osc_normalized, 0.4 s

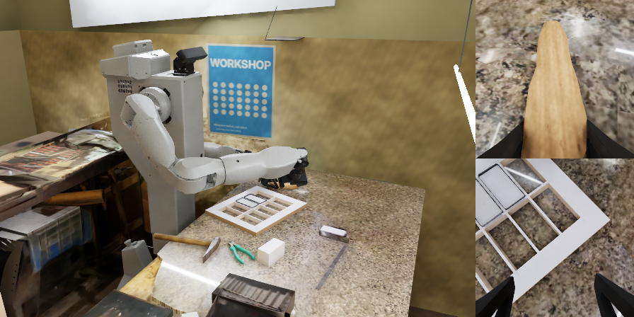R 582 -12 164, -30 53 -79, 87 50 0, 68. L 436 299 15, 73 17 -66, 22 -98 -1, 49. Base. Head -6 50. Camera 983 -1589 873, -35 87 -34, 93 37 0

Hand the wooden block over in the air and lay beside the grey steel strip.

[0.000, 0.000, 0.000, 0.000, 0.000, 0.000, -0.54, -0.011, 0.019, 0.172, 0.017, 0.020, -0.003, 0.49, 0.000, 0.000, 0.000, 0.000, 0.000]
